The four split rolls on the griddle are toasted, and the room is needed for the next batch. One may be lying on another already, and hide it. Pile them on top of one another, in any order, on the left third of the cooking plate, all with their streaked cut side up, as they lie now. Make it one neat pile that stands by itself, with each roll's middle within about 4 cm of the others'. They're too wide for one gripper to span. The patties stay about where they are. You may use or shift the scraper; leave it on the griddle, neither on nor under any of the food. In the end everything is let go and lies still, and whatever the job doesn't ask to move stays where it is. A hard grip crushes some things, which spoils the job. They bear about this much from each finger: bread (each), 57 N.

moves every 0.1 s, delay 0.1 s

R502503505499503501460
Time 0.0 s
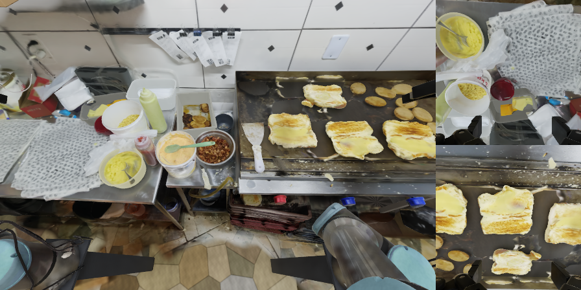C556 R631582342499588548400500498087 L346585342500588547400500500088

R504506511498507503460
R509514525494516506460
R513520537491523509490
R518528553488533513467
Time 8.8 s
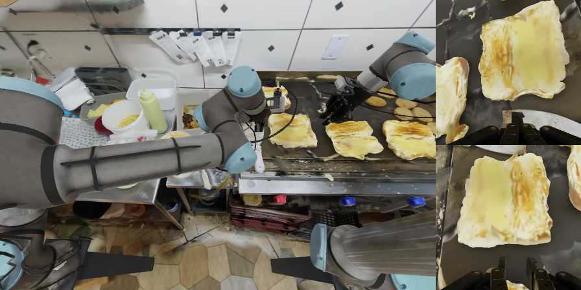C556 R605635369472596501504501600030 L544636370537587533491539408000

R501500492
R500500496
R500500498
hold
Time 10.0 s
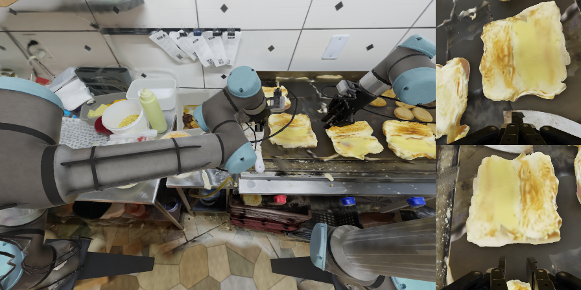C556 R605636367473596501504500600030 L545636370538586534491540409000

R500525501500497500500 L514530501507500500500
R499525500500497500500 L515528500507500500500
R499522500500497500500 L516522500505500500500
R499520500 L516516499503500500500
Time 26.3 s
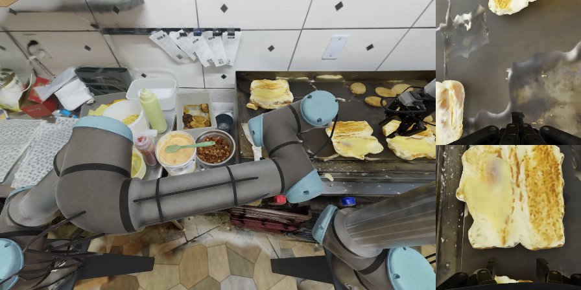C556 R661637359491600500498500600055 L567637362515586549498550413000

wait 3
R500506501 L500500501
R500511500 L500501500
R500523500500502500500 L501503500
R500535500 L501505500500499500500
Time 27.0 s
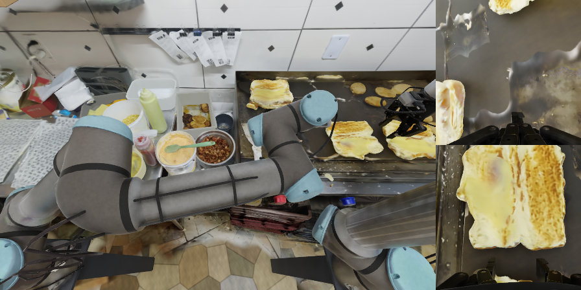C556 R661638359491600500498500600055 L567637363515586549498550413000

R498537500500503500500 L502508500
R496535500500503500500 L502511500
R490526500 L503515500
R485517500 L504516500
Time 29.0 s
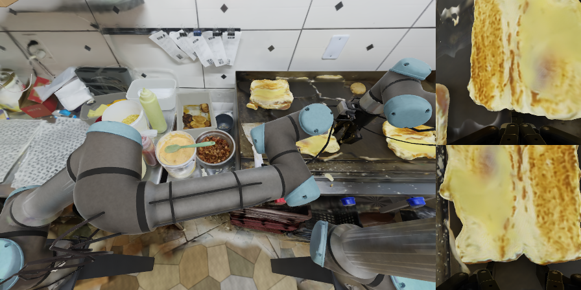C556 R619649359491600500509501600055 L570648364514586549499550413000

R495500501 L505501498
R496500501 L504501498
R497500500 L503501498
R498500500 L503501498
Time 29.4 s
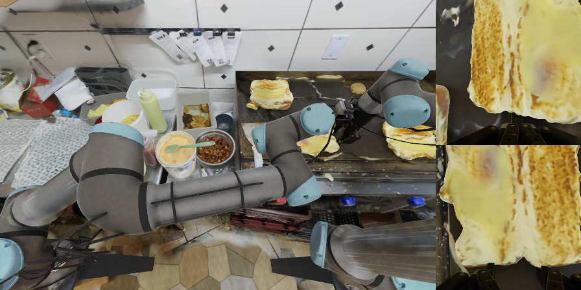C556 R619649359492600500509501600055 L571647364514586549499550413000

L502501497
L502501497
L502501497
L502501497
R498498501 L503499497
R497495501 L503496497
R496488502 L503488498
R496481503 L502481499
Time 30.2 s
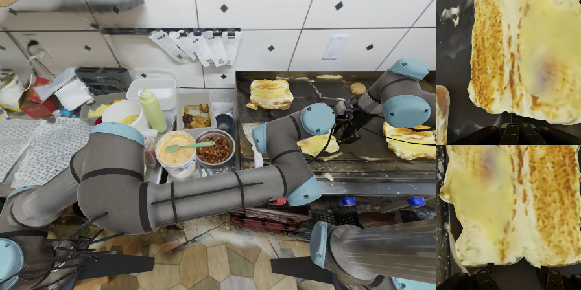C556 R619649359492600500510501600055 L571647364514586549499550413000

R495475505 L501476501
R494472506 L500472503
R494475506 L500475503
R495479505 L500478502
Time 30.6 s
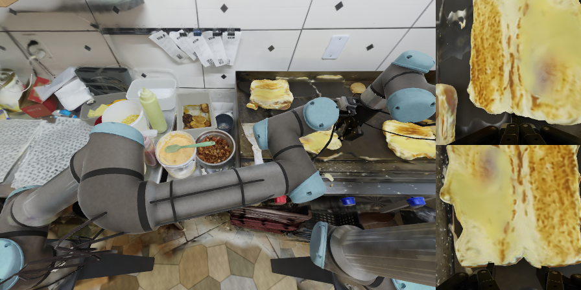C556 R618643360492600500510501600055 L570642365514586549499550413000

R495486504 L501484501
R496491503 L502489499
R497495502 L502492498
R497497501 L503494498
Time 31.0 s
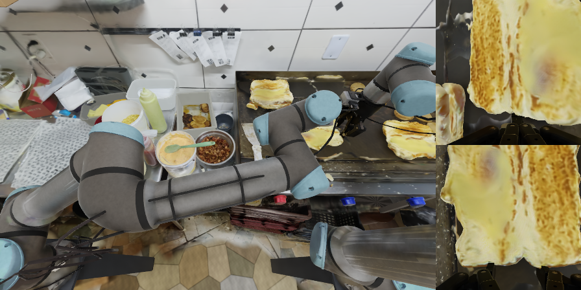C556 R618640361492600500510501600055 L570639366513586550499550413000

R497498501 L503495497
R497499501 L503496497
R497499501 L503496497
R497499501 L503497497
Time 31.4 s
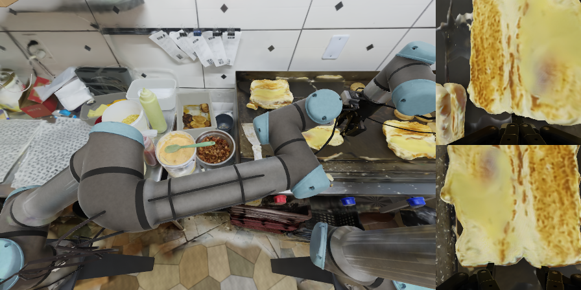C556 R618639361492600500510501600055 L570639366513586550499550413000

R497499501 L503497497
R495495504501501501500 L501493500
R493492507 L499489504
R488482515 L495480512500499499500
R484474522501500500500 L490471519501499499500
R477466533502500500500 L484463529
R472461541 L478458537502500498500
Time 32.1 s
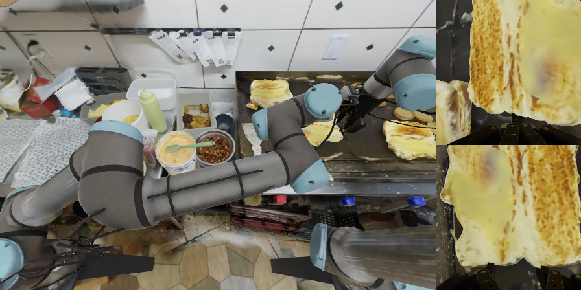C556 R615635365492600501510500599055 L568635370513586550499550414000

R466466551502500499500 L472462547502500498500
R462472558 L468468554502501497500
R459482563502500499500 L465478559502501497500
R457490566 L463486562502501497500
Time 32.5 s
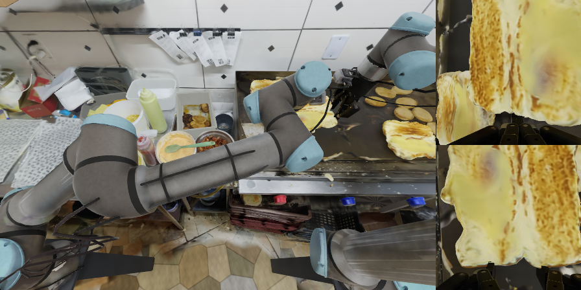C556 R608626377493600503511498599055 L560627382514585551500552414000

R455495568502500499500 L462492564502501498500
R455498569 L461494565502500498500
R454499569502500499500 L461496565502500498500
R454500570 L461496566502500498500
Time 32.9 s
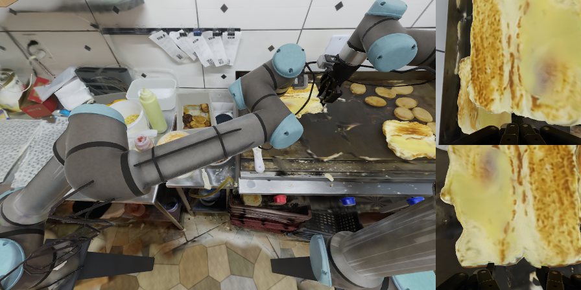C556 R598625393494600504511496599055 L551626398515584553500553415000

R455501568503500500500 L462498565502501498500
R456502567 L462499564502501498500
R462508557 L469508554
R468515547502499500500 L475515544
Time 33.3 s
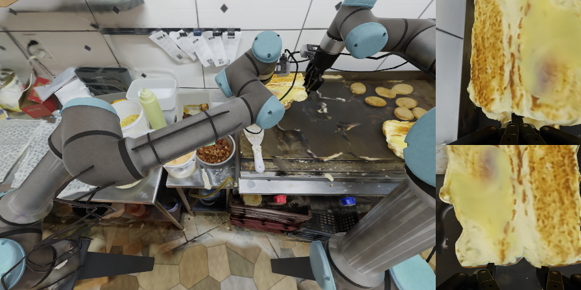C556 R589625409495600506511494599055 L541625414516583554501555416000

R477518532 L484518529
R484520520 L491519517
R490519511 L497519508
R493518506 L500518502
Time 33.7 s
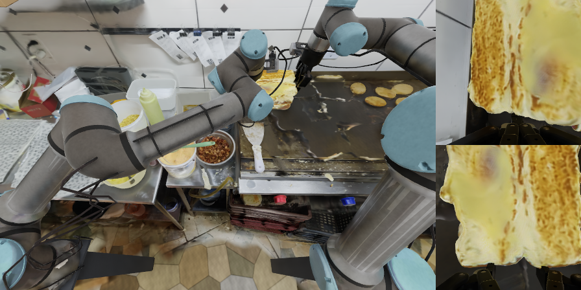C556 R584629417495600507510493599055 L536629421516582555501555417000

R495514503 L502514500
R496510501 L503510498
R496507501 L503506498
R496504501 L503504498
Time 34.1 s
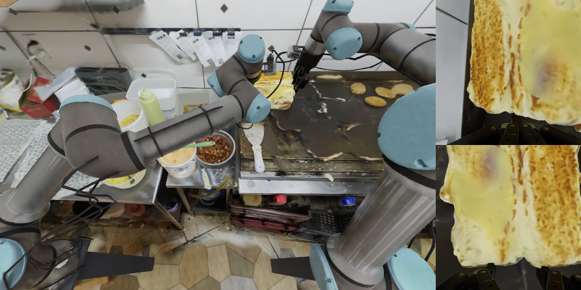C556 R584632417495600508510493599055 L536632422516582555501555417000

R496503501 L503503497
R497503500 L504502497
R497502500 L504502497
R497502500 L504501497
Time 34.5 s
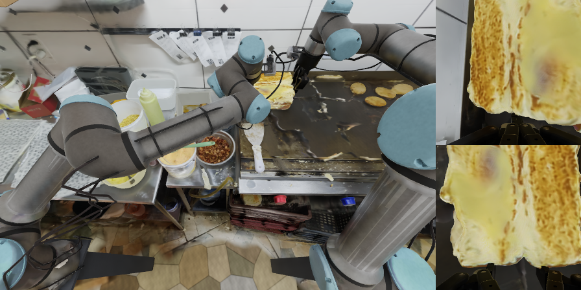C556 R584632417495600508510493599055 L536632422516582555501555417000

R497502500 L504501497
R505500500500500500475 L500501498
R514498499500500500475 L497500498
R533490493500500500475 L491495496
R552481487 L485488494
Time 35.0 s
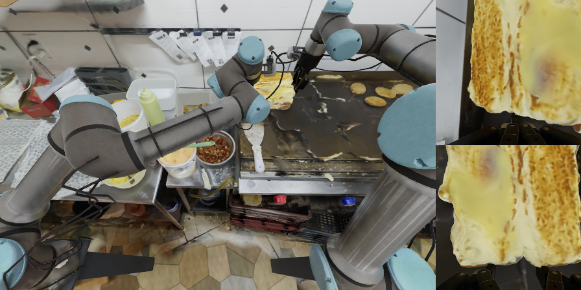C556 R586632417495600508510493599040 L536633422517582554501555416000

R573481474499500500490 L482476488
R589485464 L482468482
R599492456 L494466470
R605498450498500501500 L506467458501500500500
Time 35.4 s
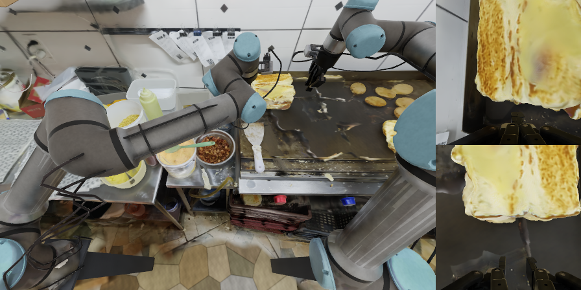C556 R607628409495600507510494599030 L532626418517582554501555416000

R608502447 L521477450
R609505446 L532487444
R610506444498499501500 L540497442
R610507444 L544504441501500500500
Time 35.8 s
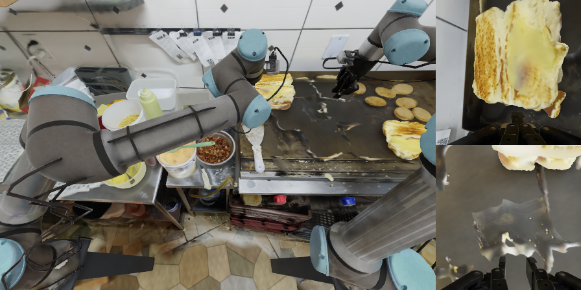C556 R633628396494600505510495599030 L538623405517582555501555417000

R610507444498499501500 L546509441
R610507444 L546512441501501500500
R610507444498500502500 L547517442
R610507444 L547521442501501501500
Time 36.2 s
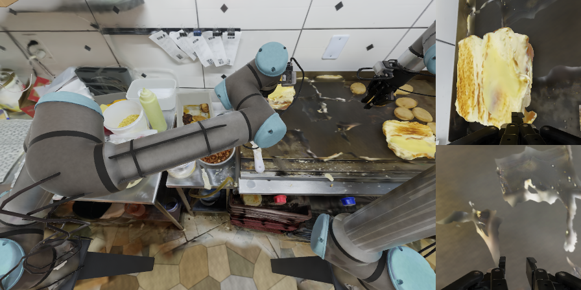C556 R657630385494600504509497600030 L547624393517581555501556417000

R610507444 L546523442
R610508444499499501500 L546523443
R610508444499499501500 L543524447
R610508443498499501500 L540525451501500501500
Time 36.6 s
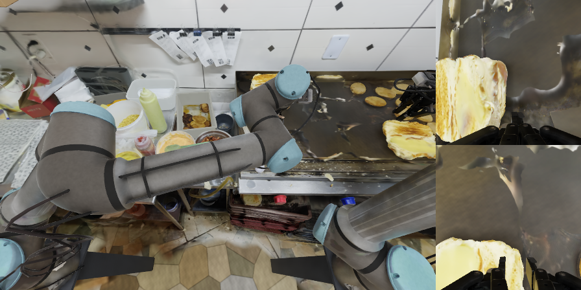C556 R683631371493600503509498600030 L558630380517581556500557418000

R605507447 L534523458
R598507450 L529521464
R580506460 L522517472
R563505468499500501500 L517513478
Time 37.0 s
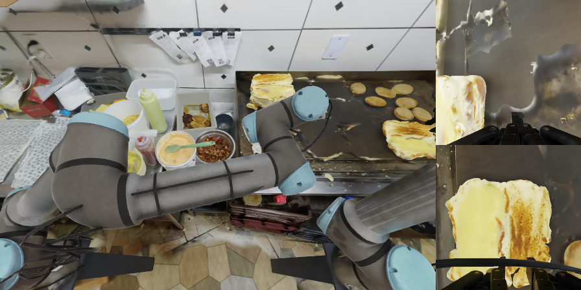C556 R708633359492600502509499600030 L566635370516581556499557418000

R542503479 L512509485
R526502488 L507506491
R514501494 L505503495
R507501497 L503502497
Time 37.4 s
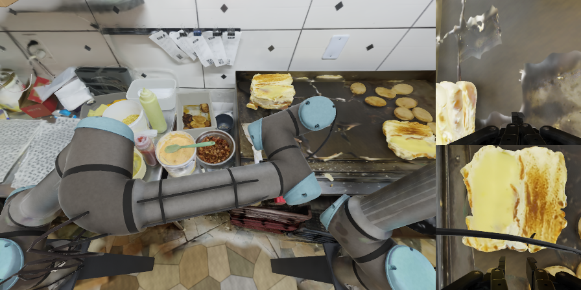C556 R717634354491600501509500600030 L568637367516581556499557418000

R504501499 L502501498
R502501500 L501501498
L501501498
hold
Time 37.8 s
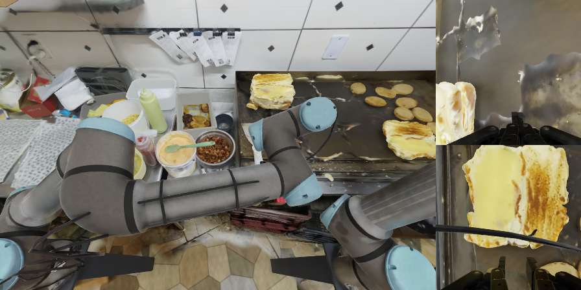C556 R718634353491600501509500600030 L569637367516581556499557418000

hold
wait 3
R500506500
R500511500 L500501501
R500525499 L500502501
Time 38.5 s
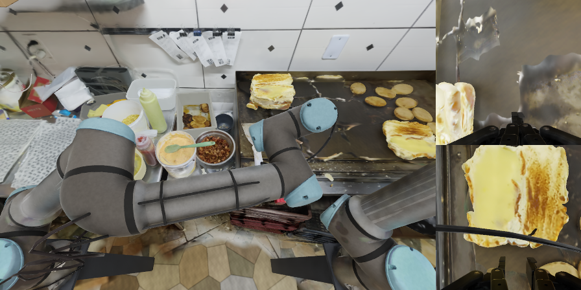C556 R718634354491600501509500600030 L569637366516581556499557418000

R499537498 L500503501
R498539498 L501503501
R496538498 L501504501
R491528499 L501505501
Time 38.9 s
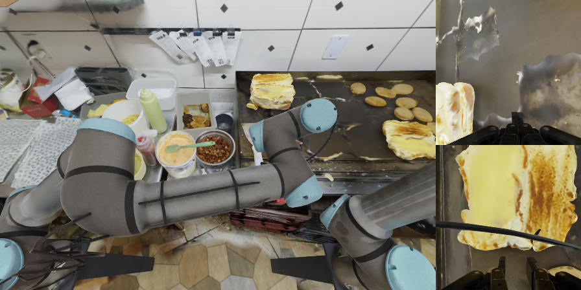C556 R718642353491600501509500600030 L569638366516581556499557418000

R486519500 L501506501
R476512501 L501507501
R466506503 L502508502
R453502504 L502509502
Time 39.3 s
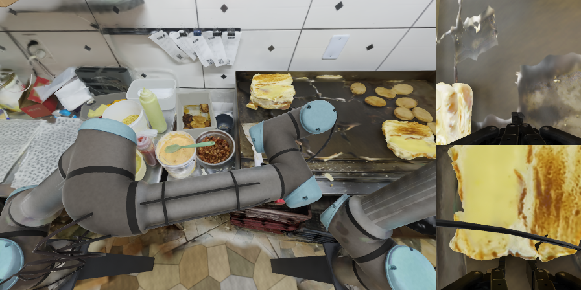C556 R714647353491600501509500600030 L569639367516581556499557418000

R442501505 L502510502
R434500505 L502510502
R429500506 L503511502
R426500506 L503511502
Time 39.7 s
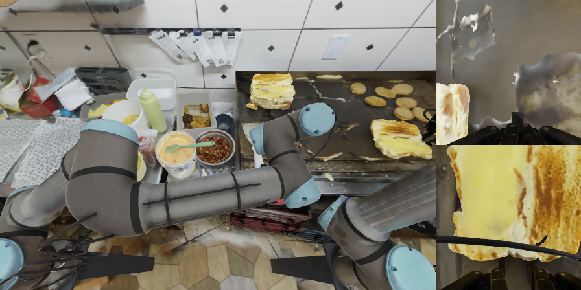C556 R701647355491600501509500600030 L570641367516581556499557418000

R425500506 L503512502
R424501506 L502511502
R424501506 L502509502
R424501506 L502508502
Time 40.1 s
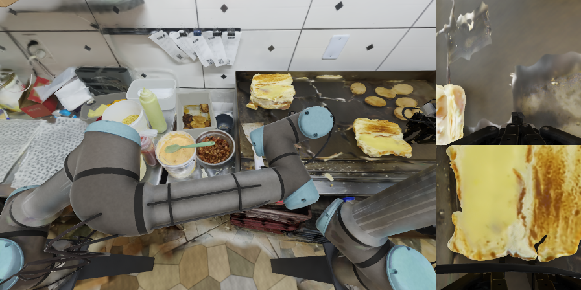C556 R680647357491600501509500600030 L571644367516581556499557418000

R424501506 L502507502
R424500505 L502507502
R424500505 L502506501
R424500505 L502504501
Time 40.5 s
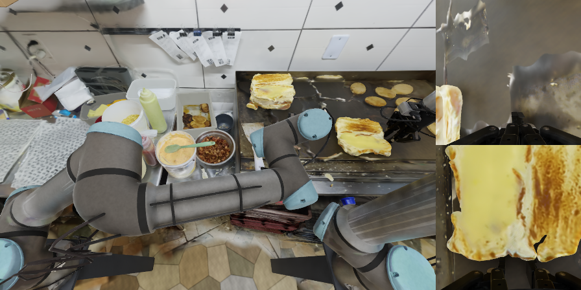C556 R665648358491600501509500600030 L571646367516581556499557418000

R424500506 L502503501
R424501506 L502503501
R424501506 L502503501
R425501505 L503502501
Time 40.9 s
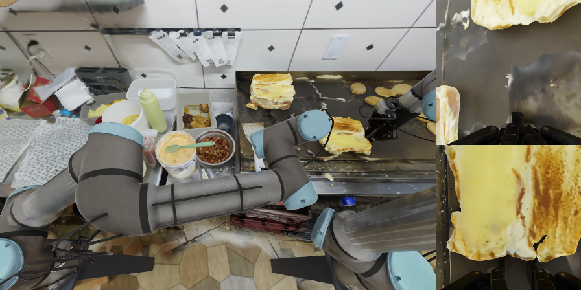C556 R646648360491600501509500600030 L571647367516581556499557418000

R427500505 L503501501
R438500504 L503500501
R447500503 L503500500
R460500502 L503500500
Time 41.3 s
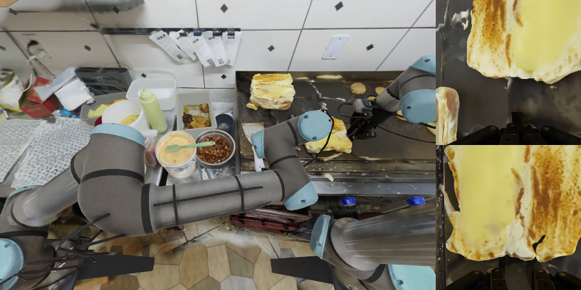C556 R630648361491600501509500600030 L572648368516581556499557418000

R470500501 L503499500
R479500501 L503499500
R486500500 L504499500
R491500500 L504499500
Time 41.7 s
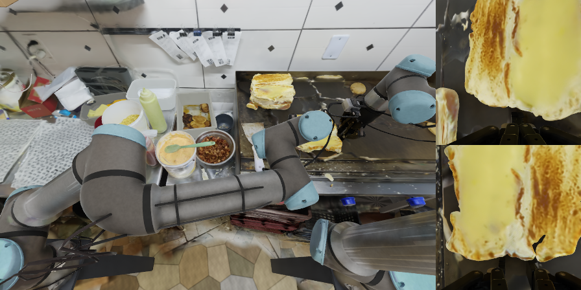C556 R623648362491600501509500600030 L572648368516581556499557418000

R493500500 L504499500
R495500500 L504499499
R496500499 L503499499
R497500499 L503499499
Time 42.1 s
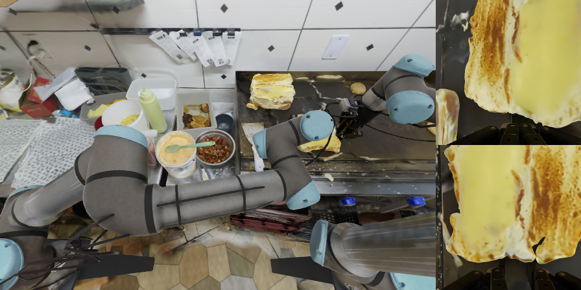C556 R622648362491600501509500600030 L573648368516581556499557418000

R497500499 L502499499
R498500499 L502499499
R498500499 L502499499
R498500499 L502499499
R498500499 L502499499
R497497499 L502497499
R497495499 L503494498
R496487500 L502487499
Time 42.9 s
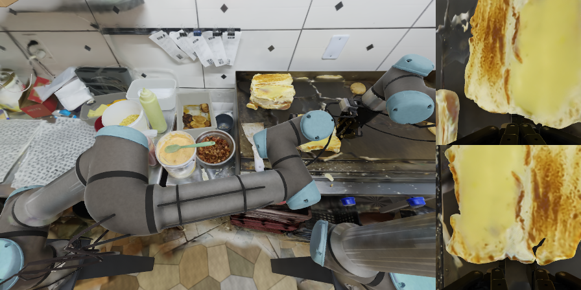C556 R622648362492600501509500600030 L573648368515581556499557418000

R495480502 L501479500
R494475504 L500474502
R493472505 L499470504
R494475505 L499471504
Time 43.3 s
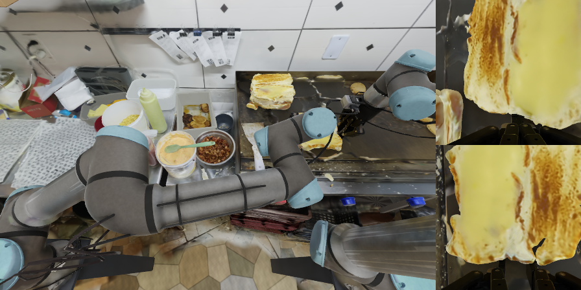C556 R622643363492600501509500600030 L573645368515581556499557418000

R494479504 L499473503
R495485502 L500479502
R496491501 L501484500
R496495500 L501488500
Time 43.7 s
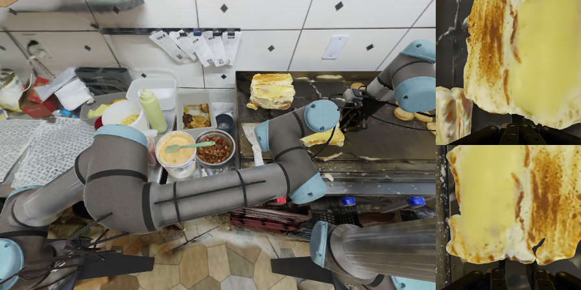C556 R621639364492600501509500600030 L572640369515581557499557418000

R496497500 L502490499
R497498500 L502492499
R497499500 L502492499
R497499500 L502493499
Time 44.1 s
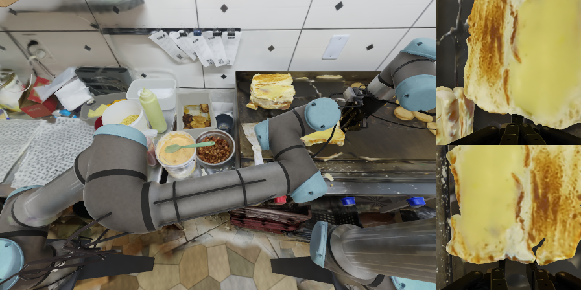C556 R621638364492600501509500600030 L572639370515581557499557418000

R497499500 L502493499
R497499500 L502493499
R494495501 L500489500
R491491503 L497485502
R483480508 L489475506
R476471512501499500500 L483465510501500498500
R468459518 L474455516
R462451523502499499500 L468446520502500498500
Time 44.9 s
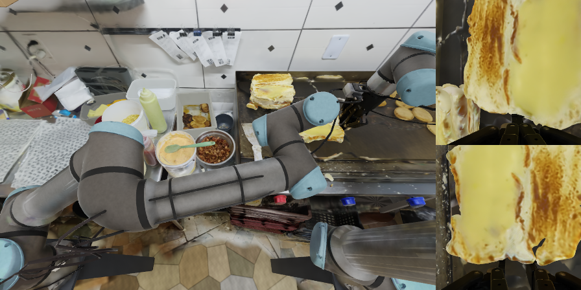C556 R617631367492600501509499600030 L568633372515581557499558418000

R457452533 L463447530502500497500
R454456542502498499500 L460451539502500497500
R454468553 L460464550502500497500
R454479561 L461475558502499497500
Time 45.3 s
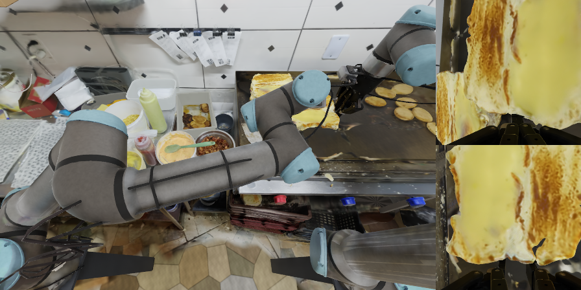C556 R608622375493600503508498600030 L559623380516580558500559419000

R456488566502499500500 L462484564502499497500
R456494569 L463490567502499498500
R457498571502499500500 L463493569502500498500
R457499572502499499500 L464495570502500498500
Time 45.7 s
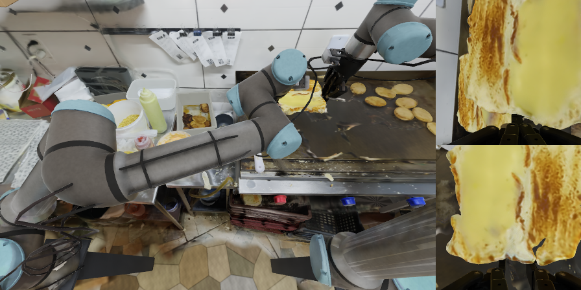C556 R599619391494600504507496600030 L550620396516579560502560420000

R458500572 L465497569502500498500
R459500571502498499500 L465499569502500498500
R463505562 L470503560
R468511554 L474508552
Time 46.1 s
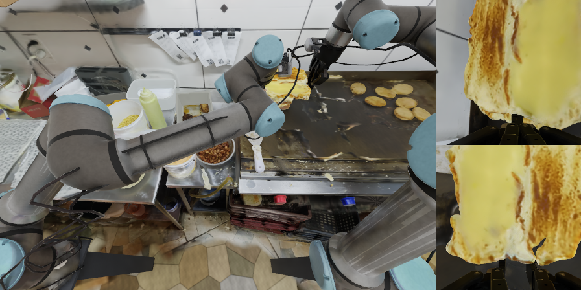C556 R590618408495600506506495600030 L541620413516578561503561421000

R476515537 L483512536
R483518523 L490515522
R489517513 L496515512
R493517506 L500515505
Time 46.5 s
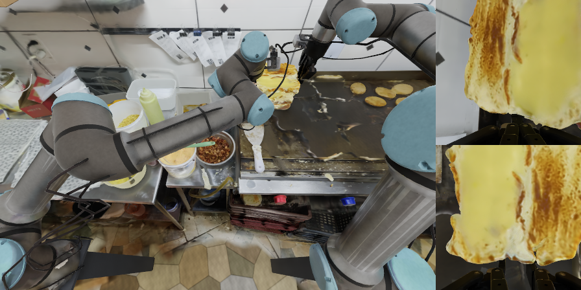C556 R585622417495600506505494600030 L536623422517577562503562422000

R495512503 L501512501
R496509500 L502508499
R496506499 L502504499
R496504499 L503501499
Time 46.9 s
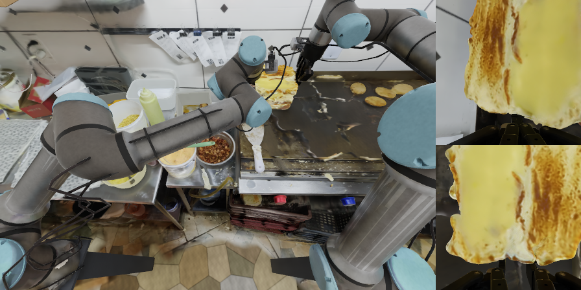C556 R585624418495600506505494600030 L536626422517577562503562422000

R496502499 L503500499
R496502499 L503499499
R496501499 L503499498
R496501499 L503498498
